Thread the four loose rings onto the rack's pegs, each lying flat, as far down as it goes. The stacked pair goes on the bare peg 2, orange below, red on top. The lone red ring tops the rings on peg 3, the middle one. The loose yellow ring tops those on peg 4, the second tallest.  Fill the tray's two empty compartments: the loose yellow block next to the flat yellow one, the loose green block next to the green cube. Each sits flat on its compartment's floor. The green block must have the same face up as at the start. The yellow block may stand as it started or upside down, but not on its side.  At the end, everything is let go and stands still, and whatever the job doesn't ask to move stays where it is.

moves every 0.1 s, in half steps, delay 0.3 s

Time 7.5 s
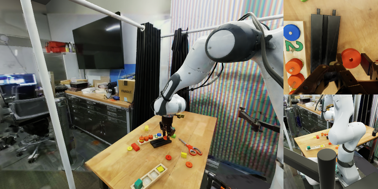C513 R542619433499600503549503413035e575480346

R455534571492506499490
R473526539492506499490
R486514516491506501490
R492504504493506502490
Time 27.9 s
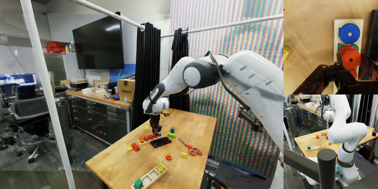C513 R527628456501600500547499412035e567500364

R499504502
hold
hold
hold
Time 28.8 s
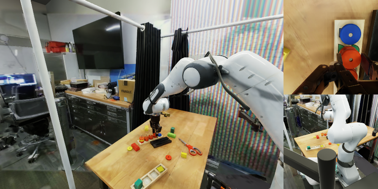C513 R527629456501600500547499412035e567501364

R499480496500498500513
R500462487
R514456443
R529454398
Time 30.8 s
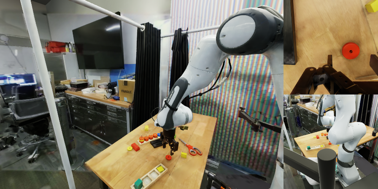C513 R541627405499600500547500412064e579475340

R504494495
hold
R503502503
R502504505
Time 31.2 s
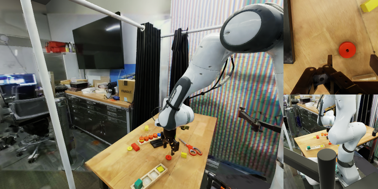C513 R542625403500600500547500412064e580473339

R501504504
R499504504
R499504502
R499504502
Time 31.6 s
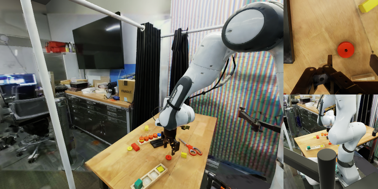C513 R543625403500600500546500411064e581473338

R499504502
R499504504
R499504504
R499522502
R499540504
R497554501
R496562501
R491554501
R489544502
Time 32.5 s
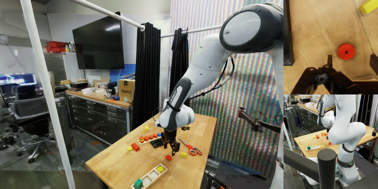C513 R543627403501600501547501411064e579474339

R489526507496500505500
R489514507496500505500
R489504507496500505500
R490500505496500505500
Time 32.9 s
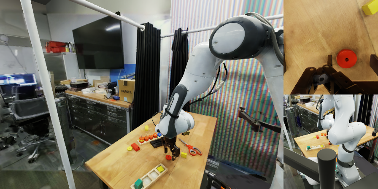C513 R544635402503600501547500412064e575478343

R490500503496500505500
R491502501496500505500
R494502500
R496502499
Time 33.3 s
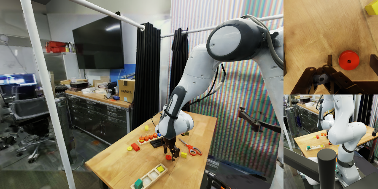C513 R543636403502600501547500412064e574479344

hold
hold
hold
hold
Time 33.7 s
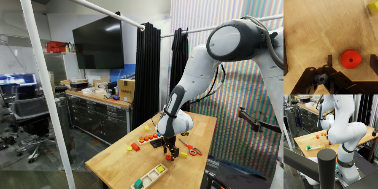C513 R543636404500600500547500412064e575479345

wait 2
R500498500500500500460
R500498500500500500460
R500498500500500500460
R500498500500500500460
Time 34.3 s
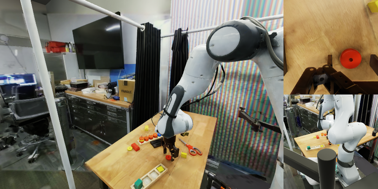C513 R542636403500600500547500412063e575479345

R500498500500500500460
R503498499500500500465
R503500499500500500465
R503500499500500500465
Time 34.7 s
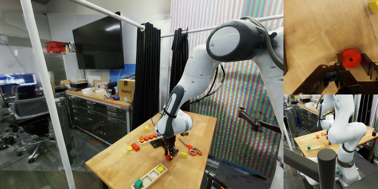C513 R542636403500600500547500412035e575479345

R503500499
R503500499
R503500499
R503500499
R503498499
R501498498
R501498498
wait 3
R500476500
R499454502
R483424536
R467400569
R447408613
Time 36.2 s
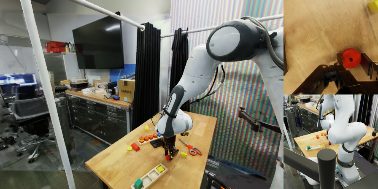C513 R542635403500600499547499412035e575478345

R431430643
R424464662
R422496674503500492490
R425522679501500492490
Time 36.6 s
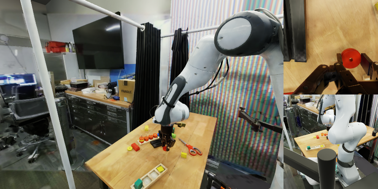C513 R537623412498600499547500412035e578476343

R422536680501500492490
R432546652501500492490
R442550624501498492490
R460546581502498494490
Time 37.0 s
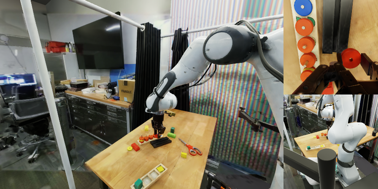C513 R527616433497600499546501411035e574482349

R473534550502498494490
R485524531
R489514519
R493510514
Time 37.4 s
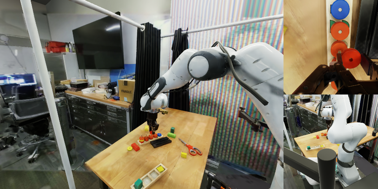C513 R520620449498600499547500412035e568493359

R495510513
R498512510
R499512508
R499508504
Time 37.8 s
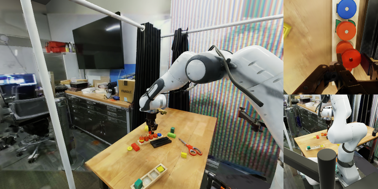C513 R518621451499600499547500412035e567496361

hold
hold
R501496498
R501496498
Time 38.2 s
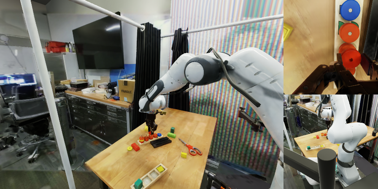C513 R518623452500600500548500412035e567498362

R501496498
R501496496
R501498496
R501498496
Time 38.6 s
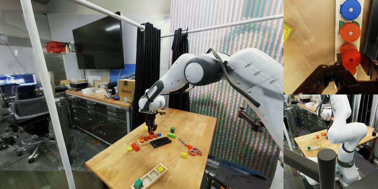C513 R518623452500600500547500412035e567498362

R501498496
R501498496
R501502496
R501508496
R501510496
R501512498
R501512498
R501512498
R501512498
R501512498
R501512498
R500508500
R499504502
R499502504
R499500504
R499500504
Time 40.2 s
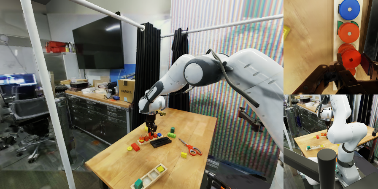C513 R518625451501600499547499412035e566498362

R499502504
hold
hold
R500504500
hold
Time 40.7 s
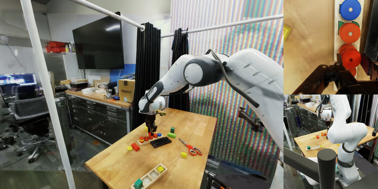C513 R518625452500600500547500412035e566499362

R498504499
R498504499
R498504499
R499504502
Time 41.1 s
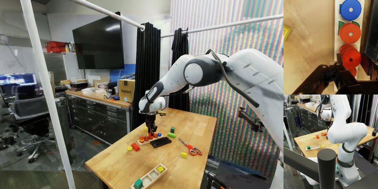C513 R518625452500600500547500412035e566499362

R499504502
R499506502
R499506502
R499506502
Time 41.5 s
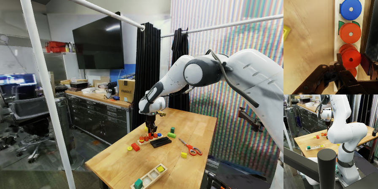C513 R518626451500600500547500412035e566499362

R499506502
R499504502
hold
hold
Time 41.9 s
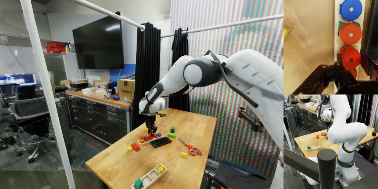C513 R518627451500600500547500412035e566499363

hold
hold
R497500501500500500530
R497500501500500500530
R497500501500500500530
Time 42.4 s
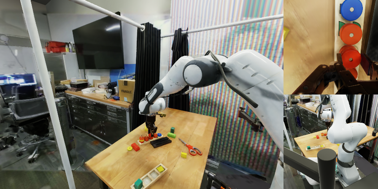C513 R518627451500600500547500412035e566500363

R497500501500500500522
R489480496500500500513
R483460489
R438456459
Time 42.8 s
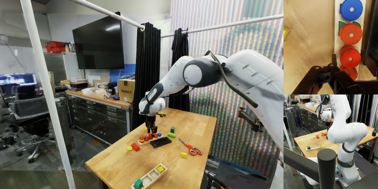C513 R518627451500600500547500412056e566499363

R401456426
R368464395
R354476379
R359488379496502492500
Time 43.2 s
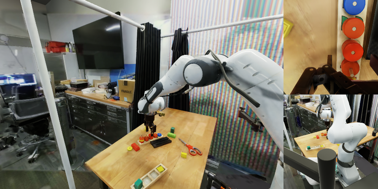C513 R514625451499600501547502412065e565499361

R367496386496502492500
R403512416498502493500
R432530446498502493500
R472530477499502491500
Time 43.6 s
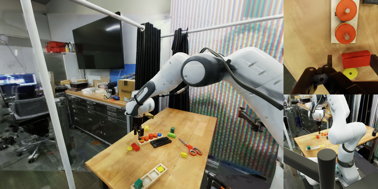C513 R490622433497600500547502412065e559498355

R494522498501502492500
R505510508500502494500
R505500508500500494500
R506496506
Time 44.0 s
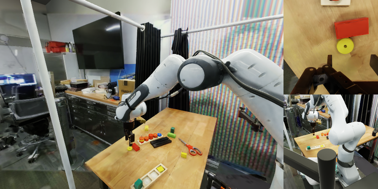C513 R478625423497600499547501412065e554500352

R507496505
R508498503
R506500500
R504500501
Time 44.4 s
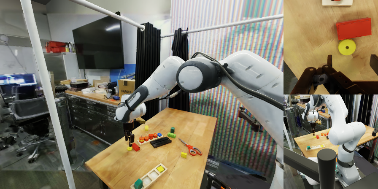C513 R478626424498600500547501412065e553502352

R504502501
hold
hold
hold
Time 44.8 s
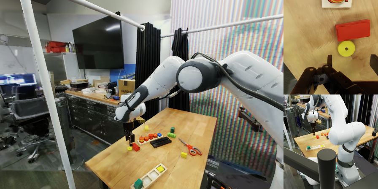C513 R478625424500600499547499412065e553502352

hold
hold
hold
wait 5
R496518499
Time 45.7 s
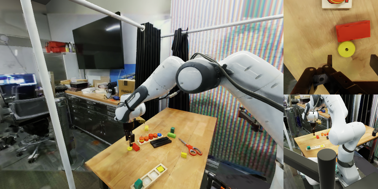C513 R478626424501600499547499412065e553503352

R494536498
R494550498
R494560500
R490552505
R487544506504502506500
R485526507504502506500
R485514507504502506500
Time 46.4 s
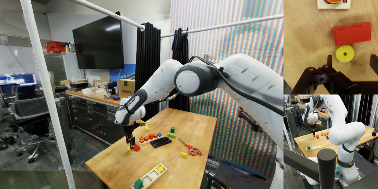C513 R480631423503600498547497412065e551505353

R485506505502500505500
R485502505502500505500
R487502506
R488504504
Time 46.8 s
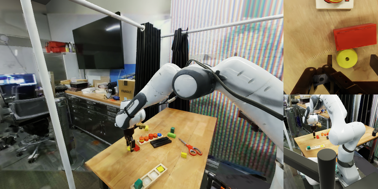C513 R480635423503600499547498412065e550507354

R490506503
R493506502
R494504500
hold
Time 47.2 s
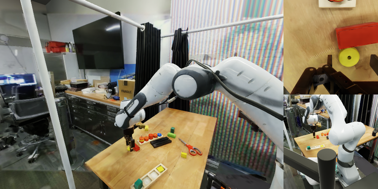C513 R479635424502600500547499412065e550508354

hold
hold
hold
hold
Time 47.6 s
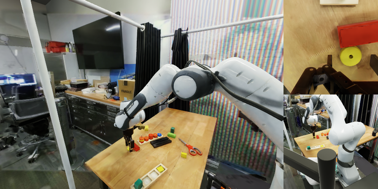C513 R478636424501600500547500412065e550508354

hold
hold
hold
hold
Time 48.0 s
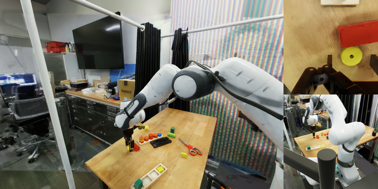C513 R478636424500600500547500412065e550508354

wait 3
R503500499500500500460
R503498499500500500460
R503498499500500500460
R503498499500500500460
R503498499500500500460
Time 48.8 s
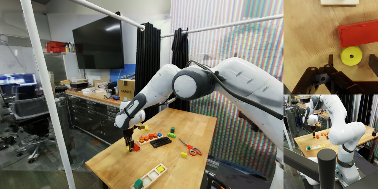C513 R478636424500600500547500412056e550508354

R503500499500500500465
R503500499500500500465
R503500499500500500465
hold
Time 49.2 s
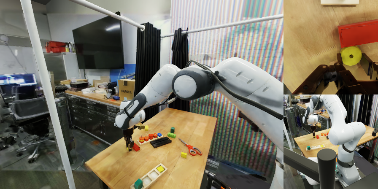C513 R478636424500600500547500412035e550508354

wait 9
R503476499
R503452499
R506404502
R509360503
R549354528
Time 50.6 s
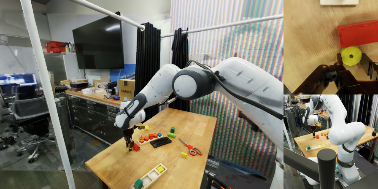C513 R478635424500600500547500412035e551507354

R590362552
R630408577498498495490
R654450592498496495490
R653496589496496494490
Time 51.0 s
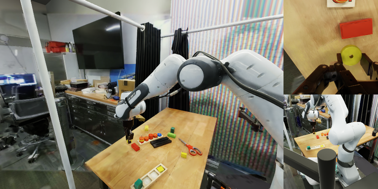C513 R478619427498600501546502411035e555500353

R642526583496496494490
R590550552498494495490
R541564528499494497490
R500552511501494498490
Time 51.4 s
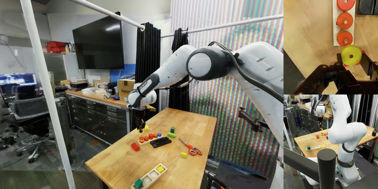C513 R500611441498600501544501410035e564493355

R482536504503494499490
R479518505502494501490
R482504508
R485500512
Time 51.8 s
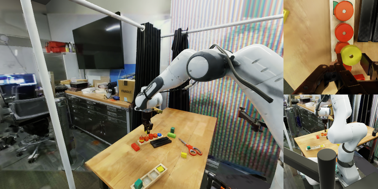C513 R510618446500600499544499410035e567495359

R487500512
R488500510
R488500509
R491504507
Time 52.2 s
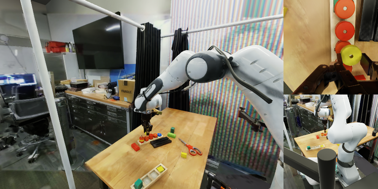C513 R509620445500600499545499411035e566496360

R494504504
R499504502
hold
hold
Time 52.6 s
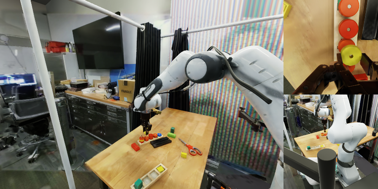C513 R508619446500600500546500411035e566496360

hold
R503498499
R503498497
R503498497
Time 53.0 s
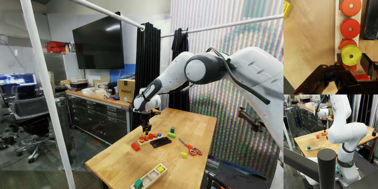C513 R507620447500600500547500412035e565497360

R503498497
R503498497
R503498497
R503504497
R501508496
R501512496
R501514496
R501512498
R501510498
R500508500
R500506500
R500506500
R500504500
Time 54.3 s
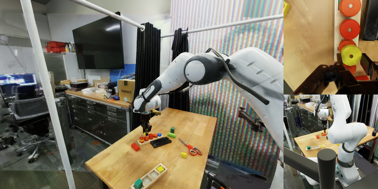C513 R508621446500600500547500412035e565498360

R497504501
hold
hold
R497502501
hold
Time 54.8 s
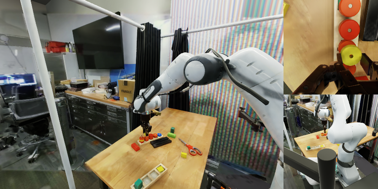C513 R508622446500600499547499412035e565498361

R497502503
R497502503
R497504501
R497504501
R498504499
R498504499
hold
R498504499
